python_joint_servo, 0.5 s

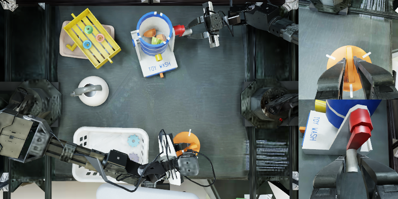R joints -64 12 34 82 55 -142, 267 -131 107, -10 86 -50, 95 24 22, 17. L joints -22 25 -12 42 41 -60, -146 -120 186, 17 -75 -64, -97 -23 1, 12. Camera 8 16 870, 1 -1 -100, 0 -100 1
right.servo_j([-1.108, 0.204, 0.600, 1.427, 0.963, -2.483])
right.gripper.move(0.017)
left.servo_j([-0.392, 0.436, -0.207, 0.730, 0.717, -1.043])
left.gripper.move(0.012)

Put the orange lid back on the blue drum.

right.gripper.move(0.000)
left.servo_j([-0.119, 0.134, -0.063, 0.450, 0.660, -0.648])
left.gripper.move(0.000)
